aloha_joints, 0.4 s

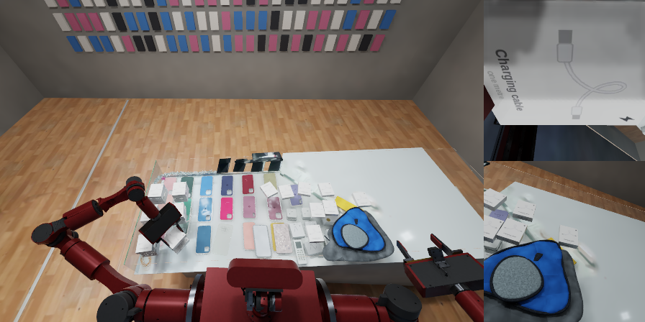R joints 149 26 -52 -130 129 94 33, 182 -496 339, 91 -1 -41, 13 -95 30, 92. L joints -19 29 9 -117 58 -85 70, 274 366 80, -21 -30 -93, 82 -57 0, 73. Camera -65 34 1017, 65 3 -76, 3 -100 -2
[-0.323, 0.503, 0.155, -2.040, 1.018, -1.483, 1.221, 0.80, 2.606, 0.461, -0.903, -2.276, 2.259, 1.639, 0.583, 1.00]

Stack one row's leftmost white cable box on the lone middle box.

[-0.275, 0.492, 0.176, -2.054, 1.061, -1.441, 1.235, 0.66, 2.606, 0.461, -0.903, -2.276, 2.259, 1.639, 0.583, 1.00]
